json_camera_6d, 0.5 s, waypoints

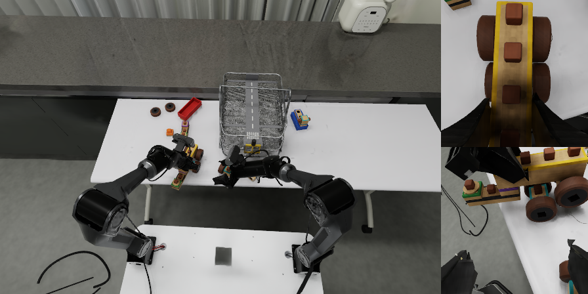R -4 96 912, -83 15 54, 33 -66 67, 79. L -143 60 950, 13 14 98, 93 31 -17, 31. Camera 938, -1 -53 -85
{"right": {"position": [-0.004, 0.096, 0.912], "rotation": [-0.460, -0.733, -0.502, 0.326, -0.665, 0.672], "gripper": 0.079}, "left": {"position": [-0.143, 0.060, 0.950], "rotation": [0.331, -0.939, 0.089, 0.934, 0.313, -0.171], "gripper": 0.031}}

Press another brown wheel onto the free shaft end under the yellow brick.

{"right": {"position": [-0.007, 0.101, 0.909], "rotation": [-0.451, -0.739, -0.501, 0.305, -0.655, 0.692], "gripper": 0.080}, "left": {"position": [-0.134, 0.056, 0.957], "rotation": [0.298, -0.954, 0.032, 0.937, 0.286, -0.202], "gripper": 0.017}}
